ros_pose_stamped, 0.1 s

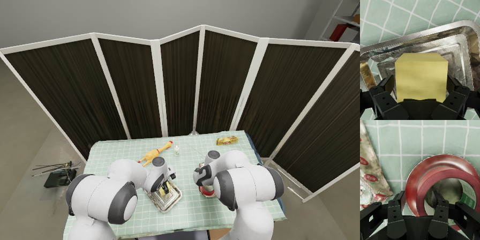R 442 -225 36, 0 0 -100, -100 -5 0, 45. L 401 85 55, 0 0 -100, -89 -45 0, 83. Camera -58 -17 1161, 70 -2 -71, -4 -100 0
right_pose: {position: {x: 0.4420, y: -0.2253, z: 0.0364}, orientation: {x: 0.726, y: -0.688, z: 0.000, w: 0.001}}
right_gripper: {position: 0.0451}
left_pose: {position: {x: 0.4013, y: 0.0852, z: 0.0549}, orientation: {x: -0.851, y: 0.525, z: -0.002, w: 0.001}}
left_gripper: {position: 0.0834}

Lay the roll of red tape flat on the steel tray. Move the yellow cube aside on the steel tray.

right_pose: {position: {x: 0.4392, y: -0.2254, z: 0.0364}, orientation: {x: 0.727, y: -0.687, z: 0.000, w: 0.001}}
right_gripper: {position: 0.0044}
left_pose: {position: {x: 0.3993, y: 0.0851, z: 0.0546}, orientation: {x: -0.851, y: 0.525, z: 0.002, w: -0.001}}
left_gripper: {position: 0.0420}
